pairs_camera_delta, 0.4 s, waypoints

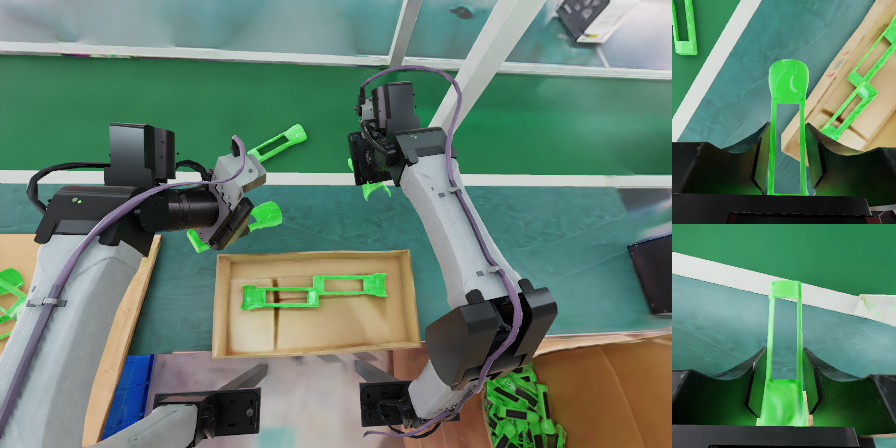R 70 -111 641, -19 -19 96, 97 -21 15, 39. L -176 -5 530, 47 -7 88, 60 75 -26, 38. Camera 701, 8 -35 -93

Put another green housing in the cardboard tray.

R: position x=-15 y=+102 z=-102 rotation rx=+8.7 ry=-23.1 rz=-40.6 grip=-39 | L: position x=+53 y=+129 z=-50 rotation rx=+2.1 ry=+16.9 rz=+31.6 grip=-38
